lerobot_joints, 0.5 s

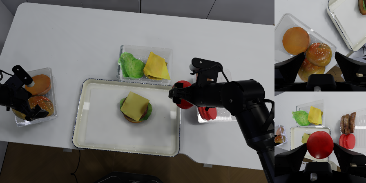R joints 20 97 -87 17 65 12, 361 -115 172, 25 33 -91, 8 -94 -32, 82. L joints 26 100 -69 -21 70 71, 309 367 72, 9 -28 -96, -59 -79 17, 98. Camera 156 11 759, 33 3 -95, 11 -99 1
{"right_j1.pos": 20.2, "right_j2.pos": 96.9, "right_j3.pos": -86.6, "right_j4.pos": 16.8, "right_j5.pos": 64.8, "right_j6.pos": 11.9, "right_grip.pos": 82, "left_j1.pos": 26.4, "left_j2.pos": 99.7, "left_j3.pos": -69.1, "left_j4.pos": -21.1, "left_j5.pos": 69.6, "left_j6.pos": 70.8, "left_grip.pos": 98}

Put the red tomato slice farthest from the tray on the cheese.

{"right_j1.pos": 26.5, "right_j2.pos": 100.7, "right_j3.pos": -89.6, "right_j4.pos": 14.8, "right_j5.pos": 63.6, "right_j6.pos": -6.8, "right_grip.pos": 78, "left_j1.pos": 26.4, "left_j2.pos": 99.7, "left_j3.pos": -69.1, "left_j4.pos": -21.1, "left_j5.pos": 69.6, "left_j6.pos": 70.8, "left_grip.pos": 99}
